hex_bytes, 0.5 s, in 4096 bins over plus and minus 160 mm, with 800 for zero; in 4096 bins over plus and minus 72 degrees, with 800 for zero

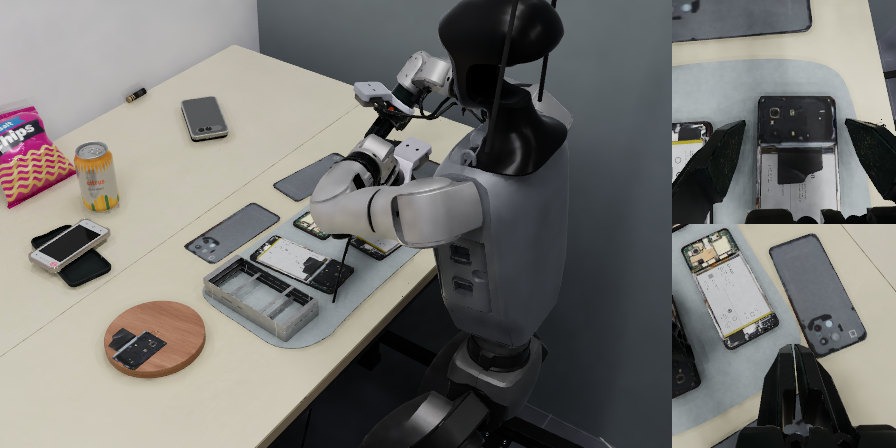R 59 845 1334, -58 77 -26, -40 1 92, 2. L 132 880 1204, 42 79 44, 75 -2 -66, 81. Camera 910, 0 61 79, 100 0 0

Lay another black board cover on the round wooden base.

800800800800800800FBB7DB81B8248047FA7FC2B8
